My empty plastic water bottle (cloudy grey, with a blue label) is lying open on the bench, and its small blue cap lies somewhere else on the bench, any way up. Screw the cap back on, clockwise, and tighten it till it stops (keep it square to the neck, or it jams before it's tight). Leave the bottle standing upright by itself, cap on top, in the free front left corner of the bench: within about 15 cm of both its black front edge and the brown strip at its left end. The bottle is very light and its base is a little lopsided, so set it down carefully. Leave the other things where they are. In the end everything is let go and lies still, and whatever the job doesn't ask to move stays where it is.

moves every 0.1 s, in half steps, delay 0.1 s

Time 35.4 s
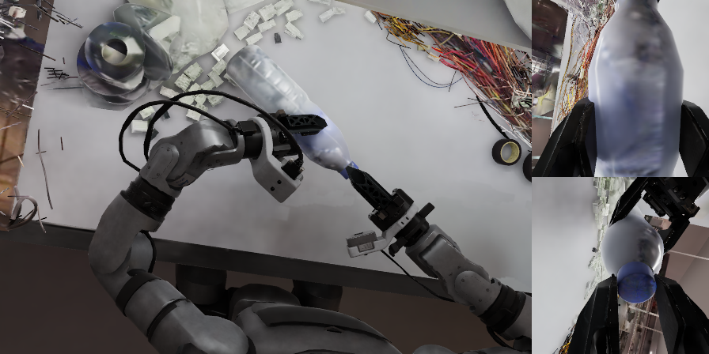C604 R572684230435531569477405520025e633652168 L563690242593536505473579444048e490678204

R497498505408540598490e496530484
R497496505410540598490
R497494505410538598490
R500500500500500500490
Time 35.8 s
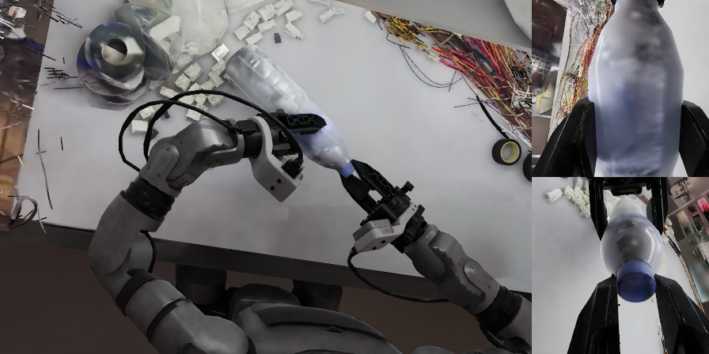C604 R571685230435531570537433564025e633656166 L562691242593537506473578444048e490678204

R500500500500500500476
R500502498508496490476
R500502498487506513476
R500502500488504511490
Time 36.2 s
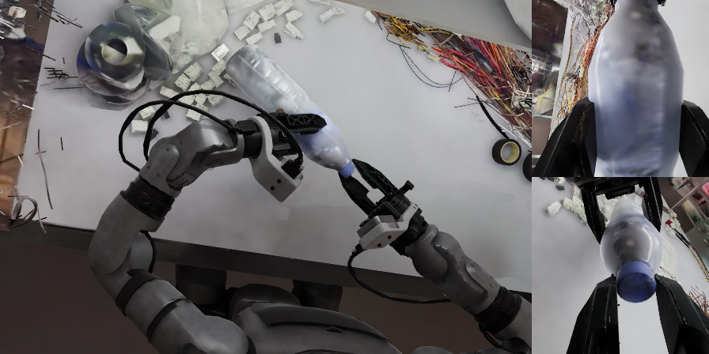C604 R571685230435530570542438566025e633656166 L562690242593536506473578444048e490678204

R500502500485506516490
R500502500482508519490
R500502500480508519490
R500502500480508519490
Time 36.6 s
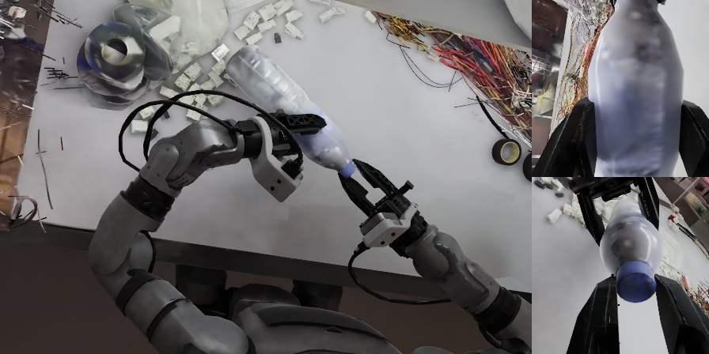C604 R571685230435530570548446569025e633656166 L563690242593536506473578444048e490678204

R500500500500500500490
R500500500500500500490
hold
hold
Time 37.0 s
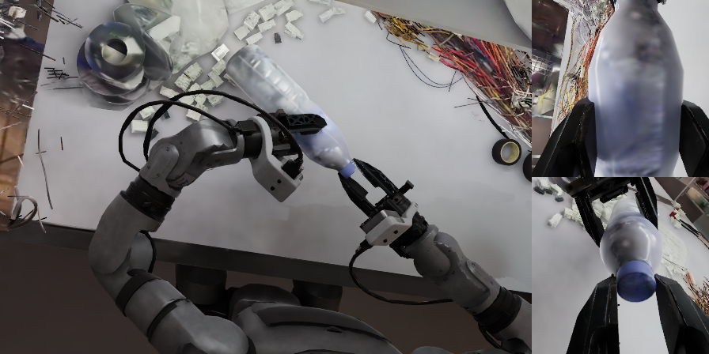C604 R571685230435530570551449570025e633657166 L563690242593536506473579444048e490678204

hold
R500502500498500500521
R500502500498500500521
R500500500498500500518
L493510514495494505490
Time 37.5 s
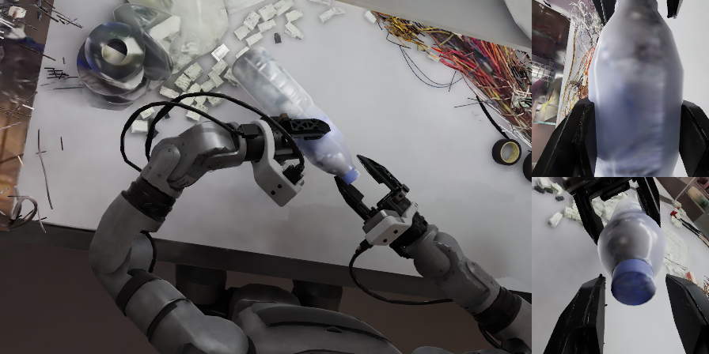C604 R571685230435531569551450570043e633657166 L563689240594534503473580446048e490678204

L495510512497494505490
L496506507
L499500504
R517494484
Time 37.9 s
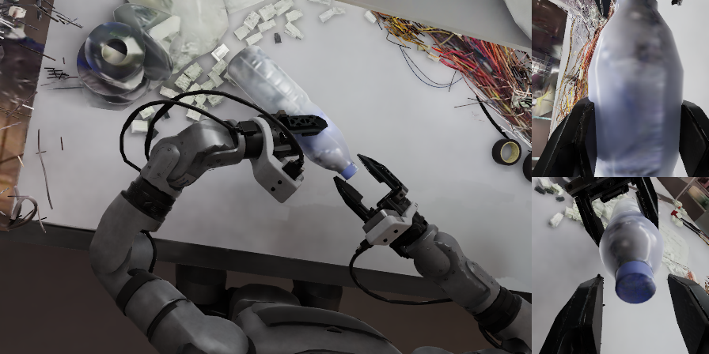C604 R571685230435531569551450570045e633656165 L563690241593536505473578444048e490678204

R533488467
R551494465 L484488504502488489490
R556500476505498505500 L472476503501478479490
R567514488505500505500 L462464503501470471490
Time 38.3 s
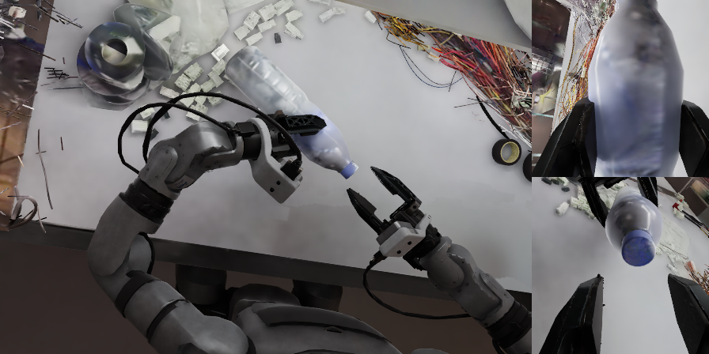C604 R578686225436533569551451571045e634649160 L561690242594533508477579443048e489678202

R571522489 L465454506505468468490
R548514495 L463450507504466466490
R524506496 L463452507505466468490
R505502497 L461452507505468468490
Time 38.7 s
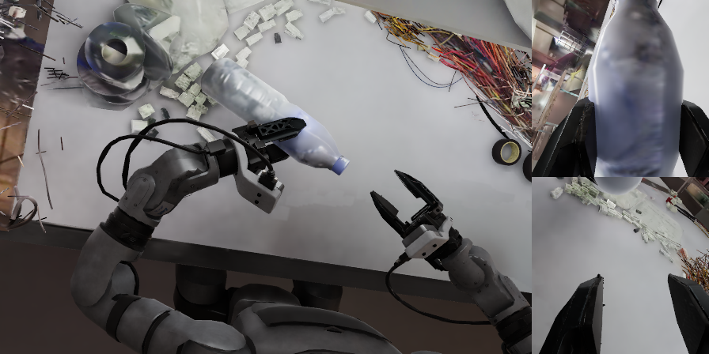C604 R588688223435530570552451570045e633647158 L555684242595517527503581441048e484679192

R503504497 L461454507505468468490
R505504497 L460456505504468466490
R505504497 L460456504502466467490
R503504497 L460458504503466468490
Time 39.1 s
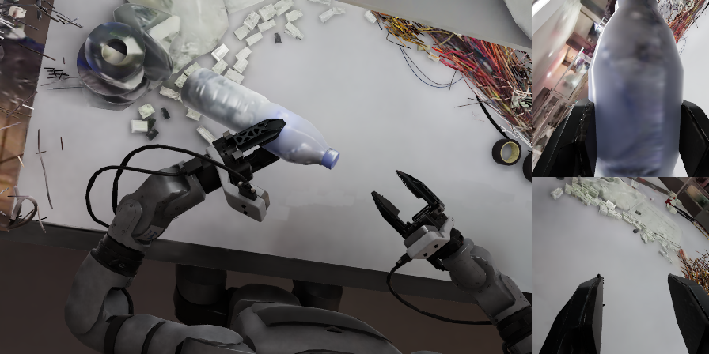C604 R588688223435530570552450570045e633647158 L548678243589499546529579446048e482680183

R502502500 L460460504503466468490
L459462502503468468490
L459464502503468470490
L456466498501468471490
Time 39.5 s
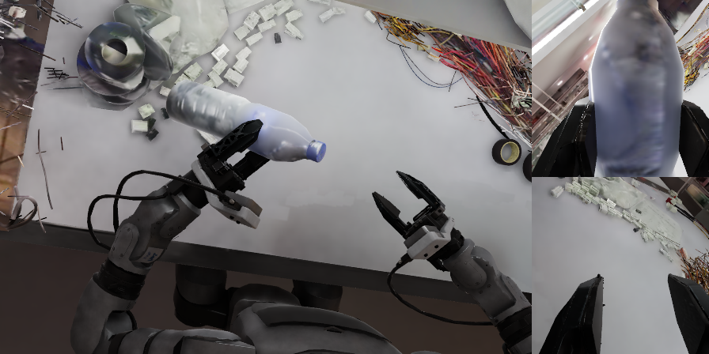C604 R588688223435531570551450570045e633647158 L540671244575482563554571456048e483682174

L454470497501468471490
L449476494501468471490
L447480492501468471490
L442486489501468471490
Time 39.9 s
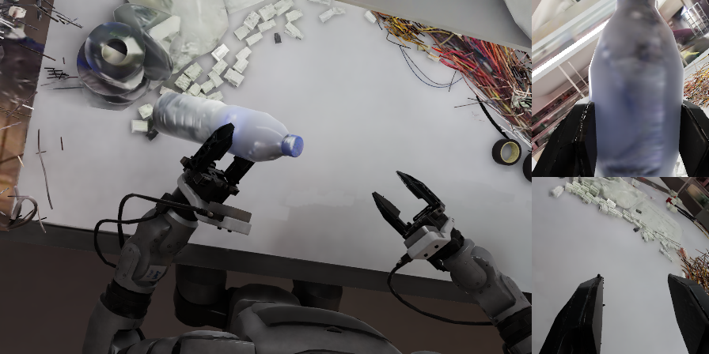C604 R588688223435531569551450570045e633647158 L531665244557469576574560469048e486684167

L437488486501468469490
L432492481501470469490
L427494478501470471490
L423496477501470469490
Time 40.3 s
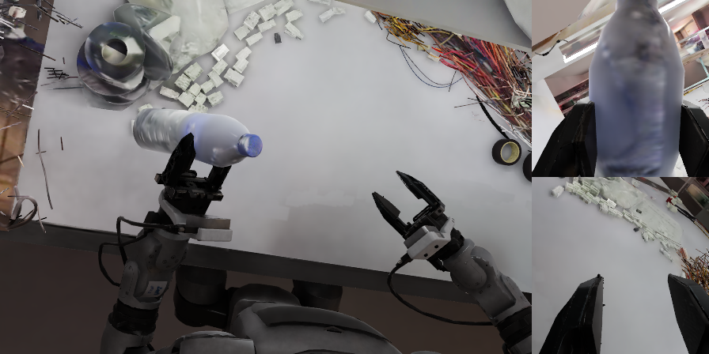C604 R588688223435531569551450570045e633647158 L519663243534460585588546487048e491685159

L423498477501470469490
L421500478500470467490
L421504478498468467490
L421506478499470469490
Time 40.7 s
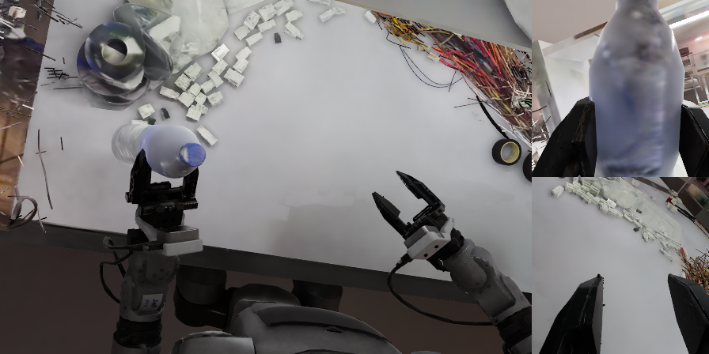C604 R588689223435531569551450570045e633647158 L505662240509455589596529505048e495685153

L421508478499470471490
L428518476501478477490
L437530478498484484490
L450532479497490488490
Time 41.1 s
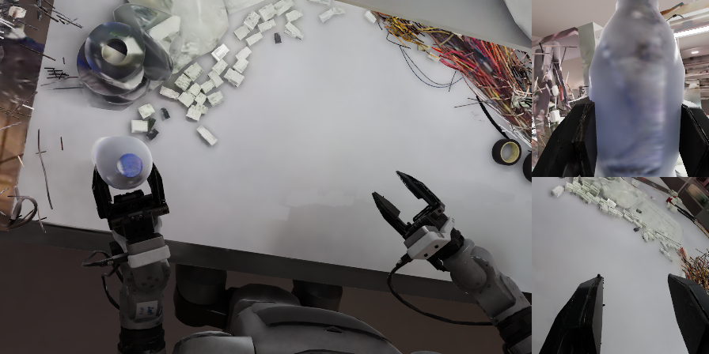C604 R588689223435531569551450570045e633647158 L490664236485454587596512523048e498685150

L461528483496494493490
L470526485497498495490
L476524487e509500494
L483522490498500499490e509500494
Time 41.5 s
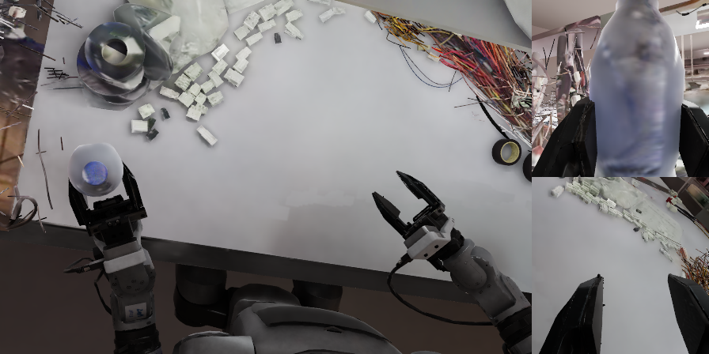C604 R588688223435531569551450570045e633647158 L484667234480455587596509526048e498684149

L487518491
L492516492
L494514491498500499490
L494514493
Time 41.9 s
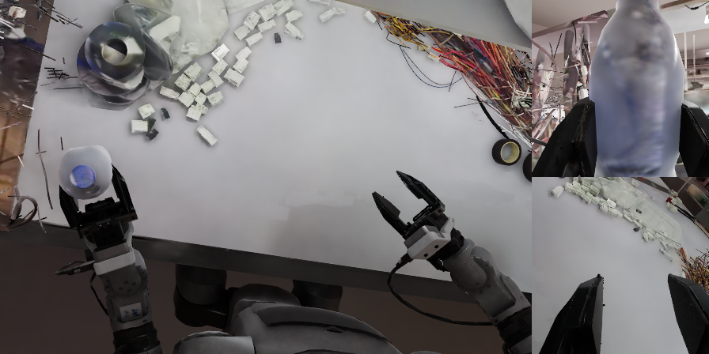C604 R588688223435531569551450570045e633647158 L481669233479455587596508527048e499685150

L494512493
L494512493
L499508494
L503506495
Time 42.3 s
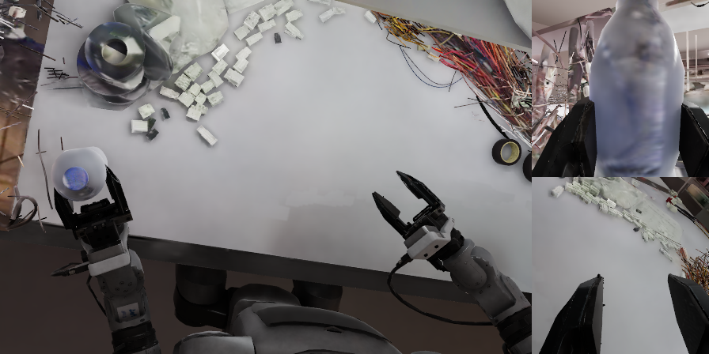C604 R588688223435531569551450570045e633647158 L479670233478455586596507528049e499685150

L505506497
L505506497
L505506497
L504504499
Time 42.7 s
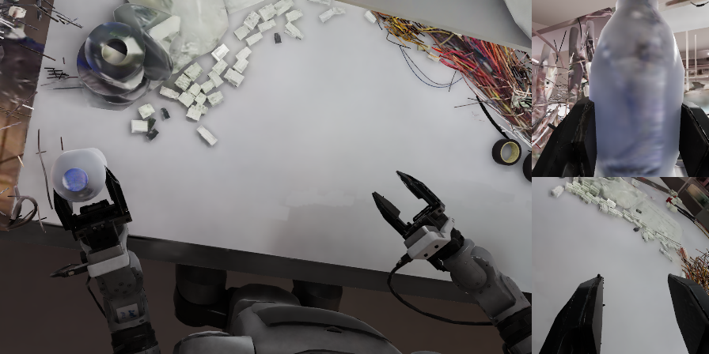C604 R588688223435531569551450570045e633647158 L479671232478455587596507528049e499685149

hold
hold
L502506500
L502508500
L500510500
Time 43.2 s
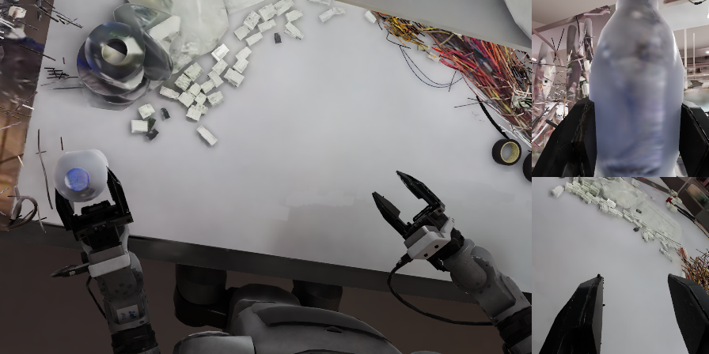C604 R588688223435531569551450570045e633647158 L480671232479456587596507527049e499685149

L500510500
L500510500
L500512500
L500512500
